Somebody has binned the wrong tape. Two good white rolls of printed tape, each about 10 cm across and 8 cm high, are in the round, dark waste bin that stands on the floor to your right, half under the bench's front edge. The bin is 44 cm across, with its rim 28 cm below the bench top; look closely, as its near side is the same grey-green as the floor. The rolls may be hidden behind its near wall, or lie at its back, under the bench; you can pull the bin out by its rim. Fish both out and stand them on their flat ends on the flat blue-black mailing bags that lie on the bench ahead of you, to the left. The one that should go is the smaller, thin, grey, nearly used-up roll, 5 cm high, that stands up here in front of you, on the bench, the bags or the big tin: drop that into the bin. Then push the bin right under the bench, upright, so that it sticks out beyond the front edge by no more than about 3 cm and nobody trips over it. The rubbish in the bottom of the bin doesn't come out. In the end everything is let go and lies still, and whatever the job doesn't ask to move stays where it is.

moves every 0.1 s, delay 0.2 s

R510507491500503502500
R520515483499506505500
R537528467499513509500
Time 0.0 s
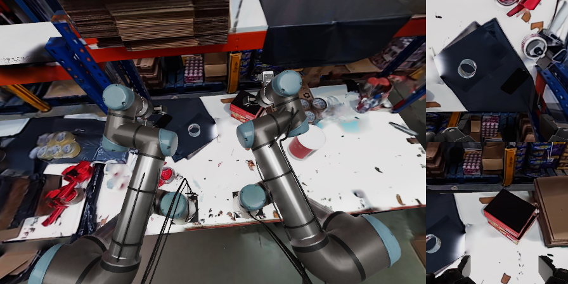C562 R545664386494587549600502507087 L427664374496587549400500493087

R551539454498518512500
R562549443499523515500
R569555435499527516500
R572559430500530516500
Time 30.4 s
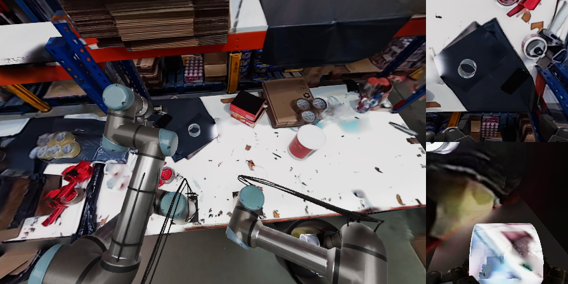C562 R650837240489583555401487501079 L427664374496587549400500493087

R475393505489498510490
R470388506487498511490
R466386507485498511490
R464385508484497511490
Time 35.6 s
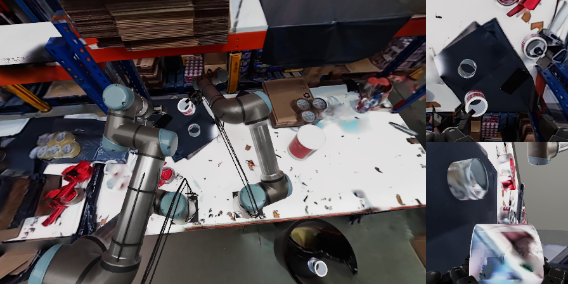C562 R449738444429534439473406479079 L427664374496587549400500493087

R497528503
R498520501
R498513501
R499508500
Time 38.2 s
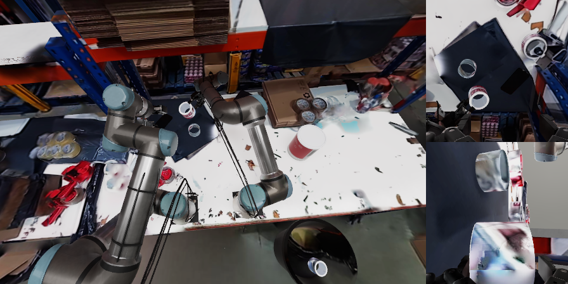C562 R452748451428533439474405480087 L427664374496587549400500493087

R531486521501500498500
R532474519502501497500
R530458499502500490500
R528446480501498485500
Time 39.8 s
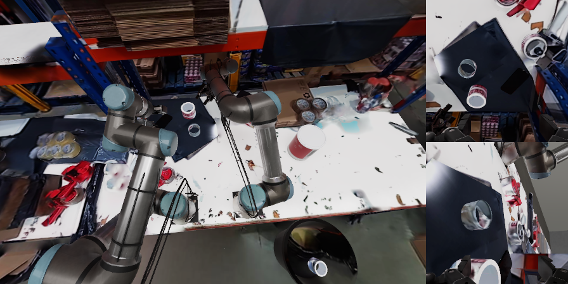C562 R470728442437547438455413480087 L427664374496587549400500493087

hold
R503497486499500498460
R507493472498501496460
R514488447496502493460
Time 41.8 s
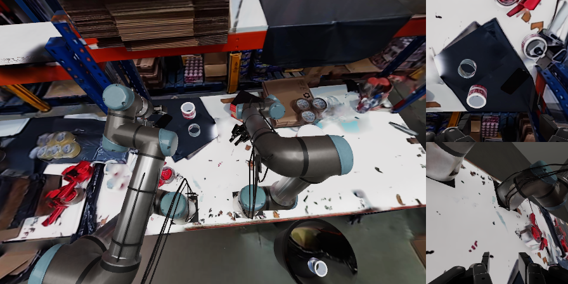C562 R526728362433556452431429514042 L427664374496587549400500493087

R582518413497520490500
R581518413497520490500
R580518412497521489500
R579519411497521489500
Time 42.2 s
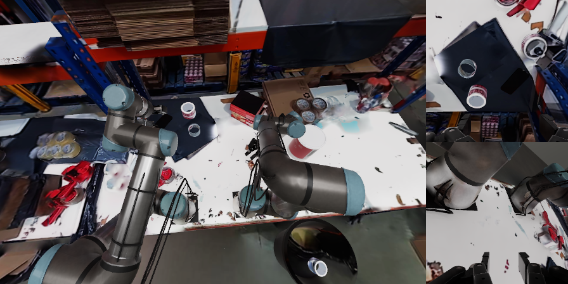C562 R547732342430561462429435527042 L427664374496587549400500493087

R578519410497521489500
R576519408498521489500
R574519407498521489500
R571519404498521489500
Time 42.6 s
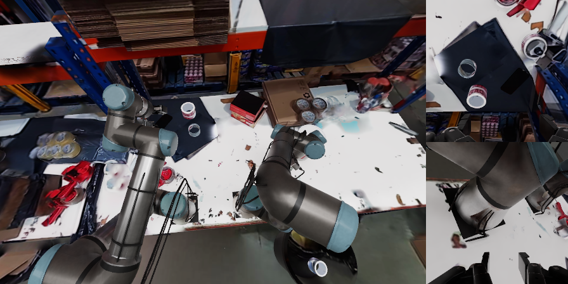C562 R568737322431567473429443541042 L427664374496587549400500493087

R568519402498520488500
R566520401499520488500
R565521399499519488500
R564525399500519488500
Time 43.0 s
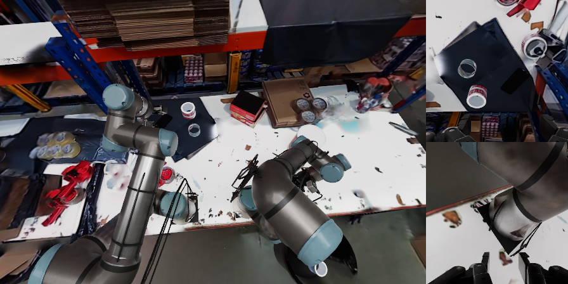C562 R584741302433573483431449552042 L427664374496587549400500493087

R563529399501518488500
R562536401502518489500
R561542403503517489500
R560552408503516489500
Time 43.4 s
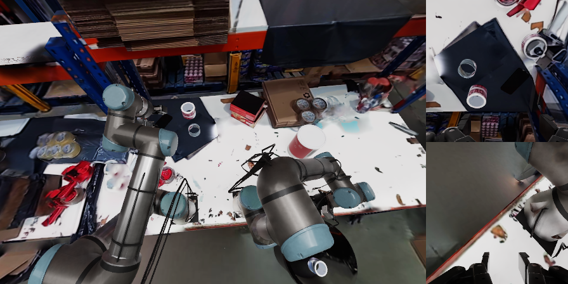C562 R600747279439579493435456562042 L427664374496587549400500493087

R560559412503516489500
R559570421502517489500
R559579429502518488500
R558587438501519488500
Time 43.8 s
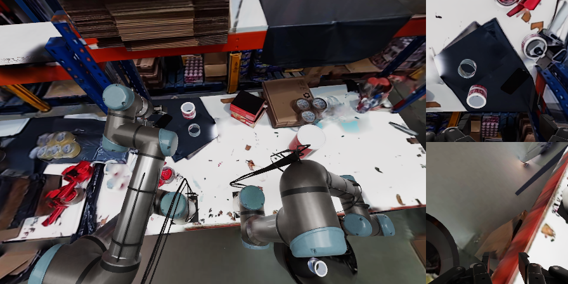C562 R617760255448585505442460571042 L427664374496587549400500493087

R558593444501519488500
R557597450501520488500
R557599453500520487500
R556601455500520487500
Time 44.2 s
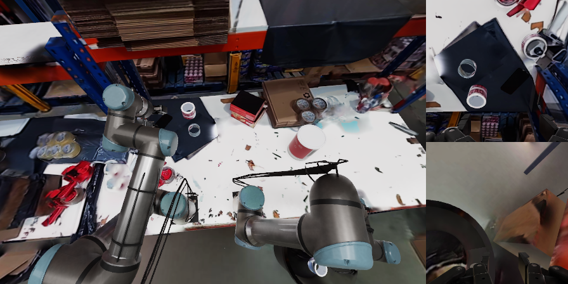C562 R632781241458590513449465579042 L427664374496587549400500493087

R556602456500520486500
R556602457501520486500
R555603458501520486500
R555603459501520485500
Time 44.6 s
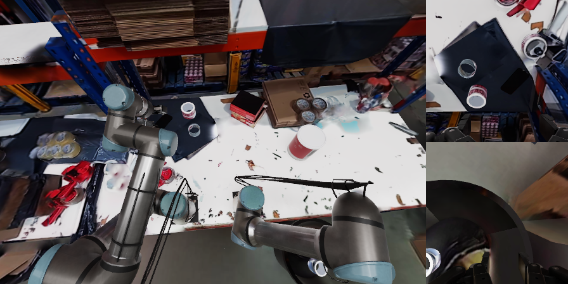C562 R646805231472594519460470587042 L427664374496587549400500493087

R554603459501520485500
R553604460501520484500
R552605460501519484500
R549605463501518484500
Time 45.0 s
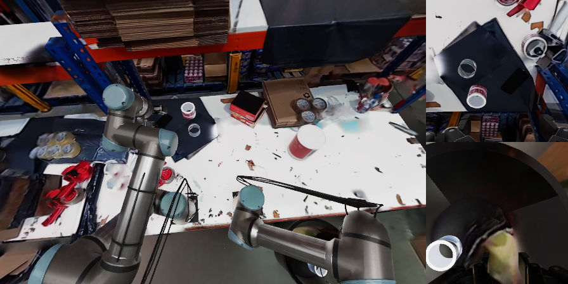C562 R659826222485596523470473591042 L427664374496587549400500493087

R547606465501517485500
R538599473501513487500
R531592480501510490500
R520576488501506493500
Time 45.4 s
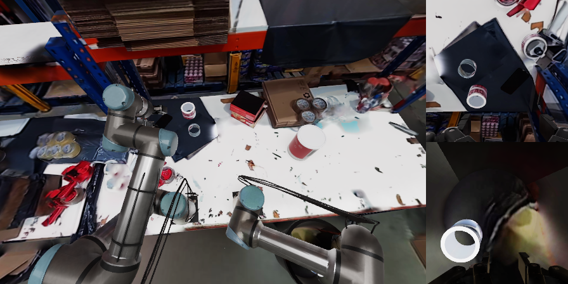C562 R672851213502597525481476595042 L427664374496587549400500493087

R512562494500504496500
R506543497
R502527499
R500516500
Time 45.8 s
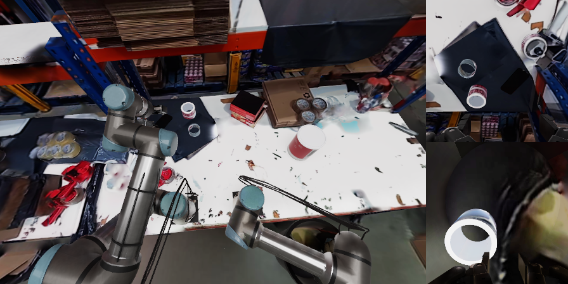C562 R678869210510596525485476596042 L427664374496587549400500493087

R499509500
R499506501
R499504501
R499503501
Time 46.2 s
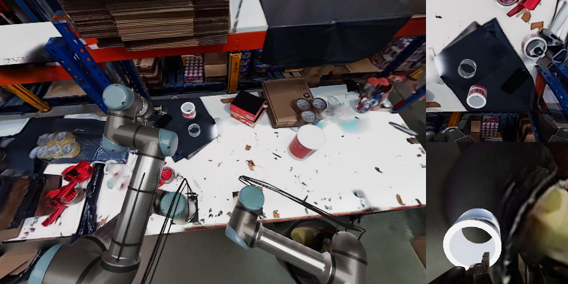C562 R679874210511596525486477596042 L427664374496587549400500493087

R499502500
hold
hold
hold
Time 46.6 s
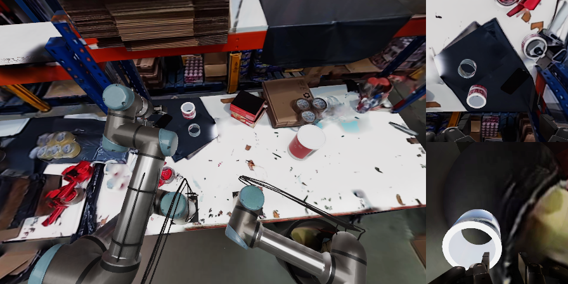C562 R678875210511596525486477596042 L427664374496587549400500493087

hold
R498509499499499500500
R497520498498499500500
R497527499
R499532500
R501533503
R502532505
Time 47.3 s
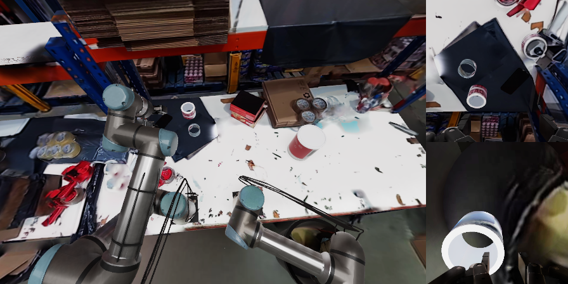C562 R678880209511597524485478596042 L427664374496587549400500493087

R503530505
R503528506
R502521504
R502514503
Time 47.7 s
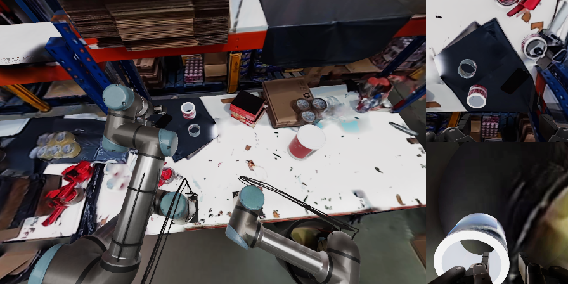C562 R678887210511597524485478596042 L427664374496587549400500493087

R501508502
R501504501
hold
hold
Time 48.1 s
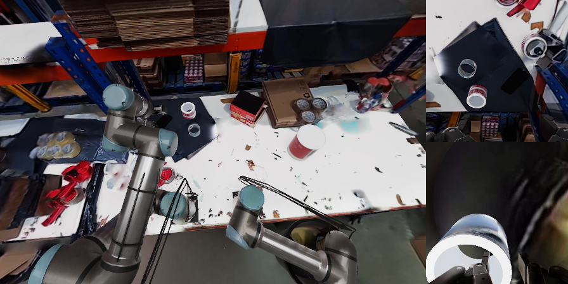C562 R678890211511597524485478596042 L427664374496587549400500493087

hold
hold
hold
R500499500499500501460
R500499500499500501460
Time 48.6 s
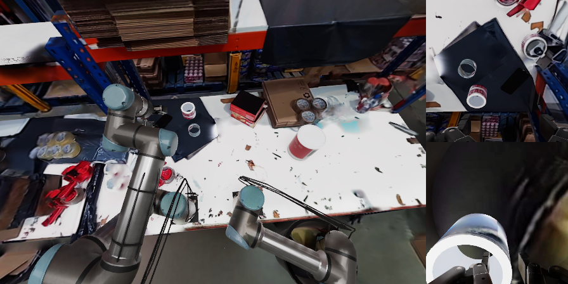C562 R678891211511597523485478596042 L427664374496587549400500493087

R500499500499500501460
R500498500
R501497499500500500473
R501497499500500500485
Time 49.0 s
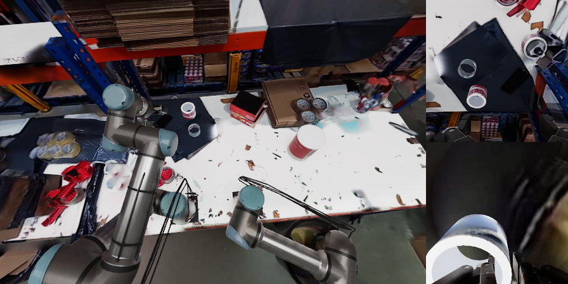C562 R678891211510597523485479597021 L427664374496587549400500493087

R500490500500500499485
R499483502500500499485
R497470504
R496458505501500500490
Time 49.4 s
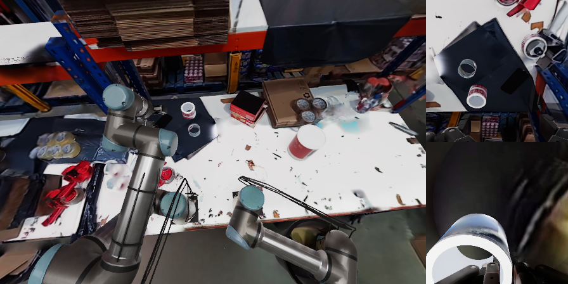C562 R678890211510597522485479597015 L427664374496587549400500493087

R491441508501498501490
R487427511502496502490
R479416515502492504490
R473408517503489505490
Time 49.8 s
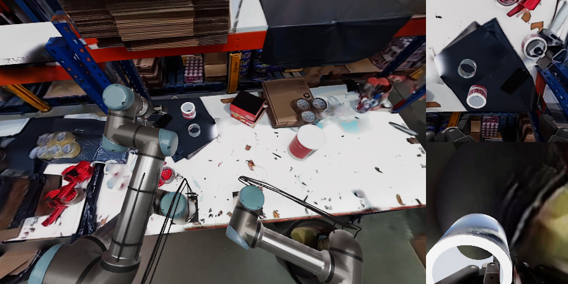C562 R677880212510597523485479597015 L427664374496587549400500493087

R470411518503487505490
R469415518502487505490
R472428516502488505490
R475439514501490504490
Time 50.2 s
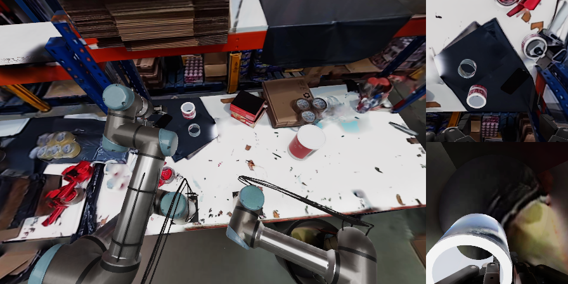C562 R671857216503597526477476594015 L427664374496587549400500493087

R483458510501493503490
R489474507501495502490
R494487504
R497494502
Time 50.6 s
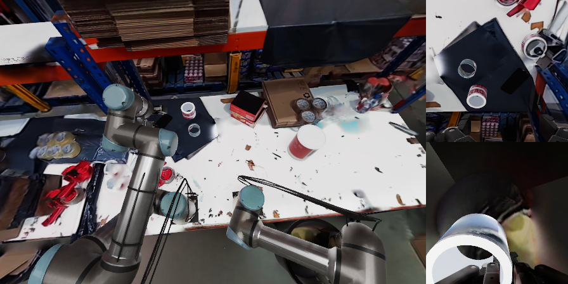C562 R665844219498596526471474592015 L427664374496587549400500493087

R499498501
hold
hold
hold
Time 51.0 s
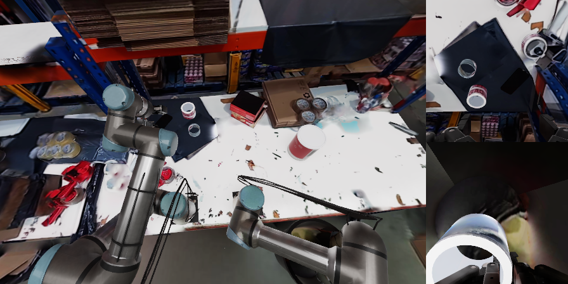C562 R664841220497596527470474592015 L427664374496587549400500493087

hold
R500485501
R499470501499500499490
R491445508498496500490
R483425515497492501490
R473412523496486502490
R465404530495482503490
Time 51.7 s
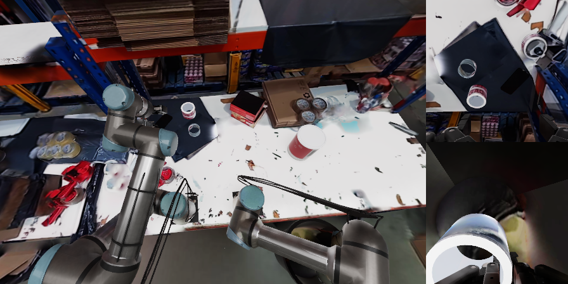C562 R664835220497596526468474591015 L427664374496587549400500493087

R458401536494478504490
R453400539493476504490
R450400541492475504490
R449400542492474504490
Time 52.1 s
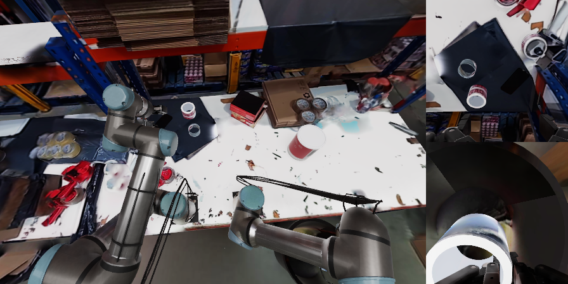C562 R657812227492597522457477587015 L427664374496587549400500493087

R447401543492474504490
R447402544492473504490
R446403544492473503490
R445404544493473503490
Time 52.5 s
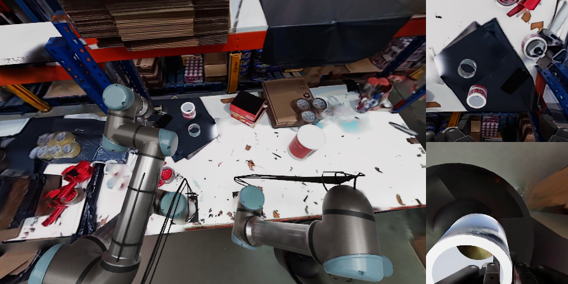C562 R643785238484598512437481576015 L427664374496587549400500493087

R445405545493472502490
R444406546493471502490
R442411551494469502490
R441415556495467502490
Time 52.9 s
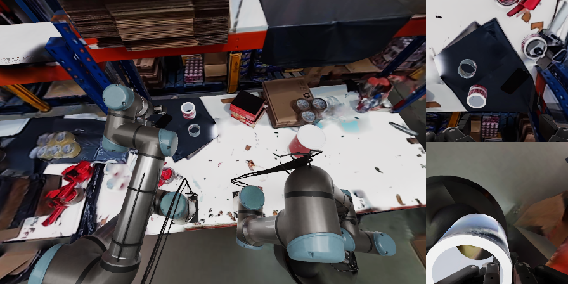C562 R632764248481598503424484562015 L427664374496587549400500493087

R438430566497464503490
R436443575499461504490
R435460583502458506490
R435474587504456508490
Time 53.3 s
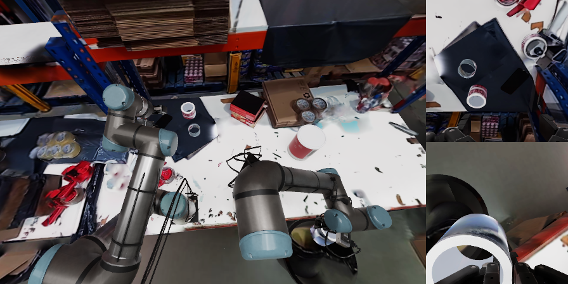C562 R618743261480598493410484540015 L427664374496587549400500493087

R435485590505455510490
R435492590506454510490
R435496589507454511490
R434498589507454511490
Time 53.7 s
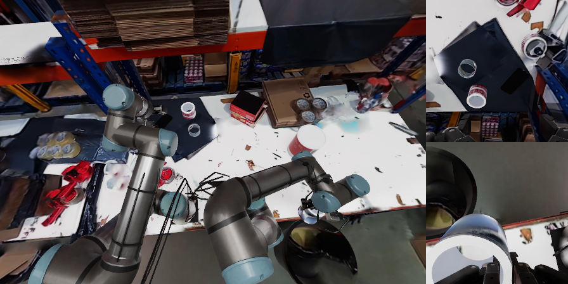C562 R602735283478597488403478505015 L427664374496587549400500493087

R433499587507454511490
R431499587508454511490
R427500584508454511490
R423499581508454510490
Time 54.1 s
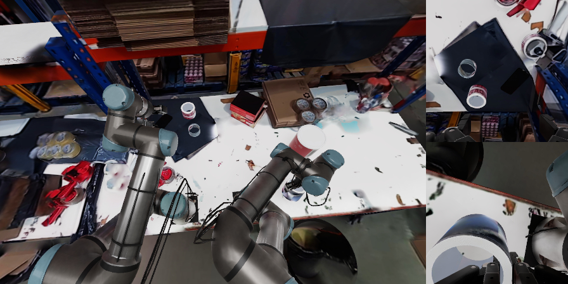C562 R586734304474595485411471466015 L427664374496587549400500493087

R415499575508454511490
R409499570508454511490
R402499564508454511490
R397498559508455511490
